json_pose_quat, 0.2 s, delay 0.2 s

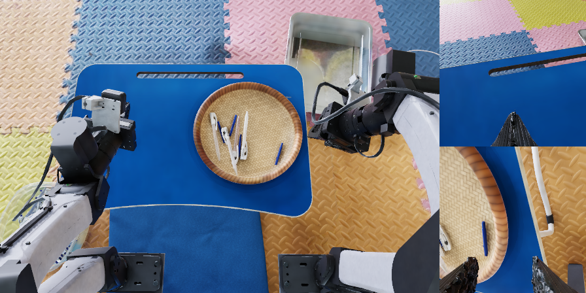R 282 -213 90, 10 37 -93, -29 -88 -38, 42. L 345 211 98, 89 -19 -41, -22 -97 -3, 0. Camera 56 -4 722, 31 1 -95, 1 -100 -1
{"right": {"position": [0.282, -0.213, 0.090], "rotation": [0.192, -0.969, 0.156, -0.022], "gripper": 0.042}, "left": {"position": [0.345, 0.211, 0.098], "rotation": [0.047, 0.835, -0.103, 0.539], "gripper": 0.000}}

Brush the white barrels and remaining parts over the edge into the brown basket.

{"right": {"position": [0.277, -0.217, 0.105], "rotation": [0.195, -0.969, 0.150, -0.027], "gripper": 0.043}}
